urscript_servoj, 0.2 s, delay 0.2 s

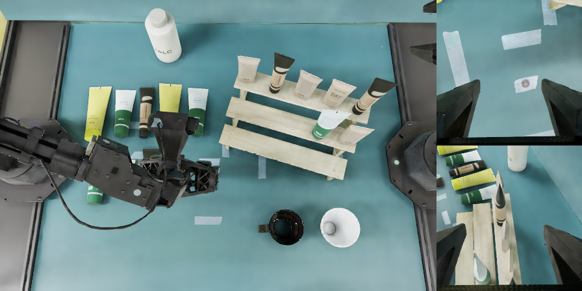R joints -24 -54 27 0 58 0, 90 -254 404, 33 80 -50, 92 -39 0, 62. L joints -18 9 20 27 59 -114, -33 79 95, 36 -18 -92, -13 -98 14, 51. Camera -173 -2 778, 27 3 -96, 2 -100 -3
servoj([-0.4177, -0.9503, 0.4685, 0.0030, 1.0091, 0.0034]) # right
rq_move(0) # right
servoj([-0.3155, 0.1611, 0.3546, 0.4715, 1.0254, -1.9970]) # left
rq_move(47) # left

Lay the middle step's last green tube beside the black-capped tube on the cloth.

servoj([-0.3754, 0.2851, 0.1683, 0.6897, 1.1387, -2.0517]) # left
rq_move(24) # left
